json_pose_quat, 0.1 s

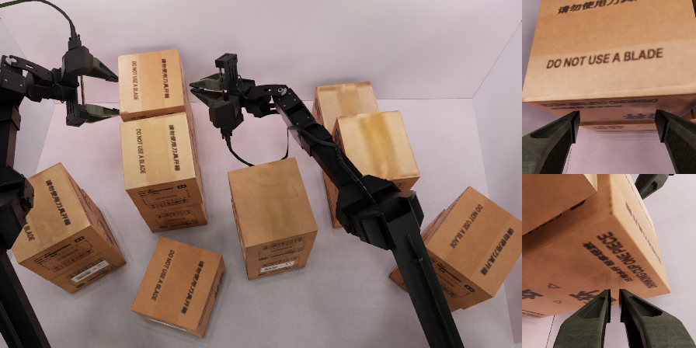R 598 139 207, 37 88 -28, 49 7 87, 6. L 570 304 212, 25 -68 -69, -97 -17 -18, 69. Camera 11 1 985, 44 0 -90, 0 -100 0
{"right": {"position": [0.598, 0.139, 0.207], "rotation": [0.013, -0.327, -0.730, -0.600], "gripper": 0.006}, "left": {"position": [0.570, 0.304, 0.212], "rotation": [0.182, 0.682, -0.618, 0.346], "gripper": 0.069}}

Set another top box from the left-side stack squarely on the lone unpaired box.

{"right": {"position": [0.572, 0.182, 0.209], "rotation": [0.026, -0.303, -0.742, -0.598]}, "left": {"position": [0.572, 0.262, 0.216], "rotation": [0.192, 0.663, -0.633, 0.350]}}
